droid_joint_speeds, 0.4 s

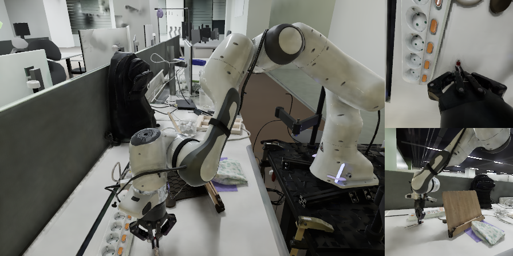R joints 3 56 26 -89 -32 138 -67, 620 294 21, 0 0 -100, -94 -34 0, 8. Camera 488 801 604, 4 -92 -40, -100 -5 0

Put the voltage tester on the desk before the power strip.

[0.00, -0.01, 0.00, -0.01, 0.00, -0.01, 0.01, 0.62]
